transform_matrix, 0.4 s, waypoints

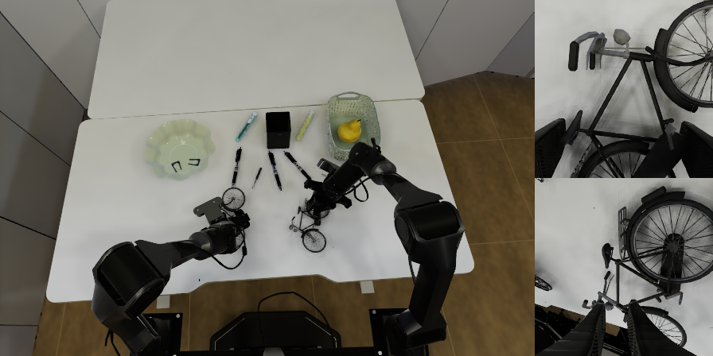R 315 -109 70, -31 51 -80, -27 -85 -45, 14. L 281 142 25, 40 11 -91, 46 -88 10, 81. Camera 3 14 960, 42 0 -91, -1 -100 -1
right matrix: 0.914 -0.266 -0.306 0.315 -0.076 -0.854 0.514 -0.109 -0.398 -0.447 -0.802 0.070; gripper: 0.014
left matrix: 0.792 0.459 0.402 0.281 0.457 -0.883 0.107 0.142 0.404 0.098 -0.909 0.025; gripper: 0.081

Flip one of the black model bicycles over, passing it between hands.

right matrix: 0.914 -0.266 -0.306 0.315 -0.076 -0.854 0.514 -0.109 -0.398 -0.447 -0.801 0.070; gripper: 0.015
left matrix: 0.795 0.454 0.401 0.280 0.453 -0.885 0.104 0.142 0.402 0.099 -0.910 0.023; gripper: 0.040
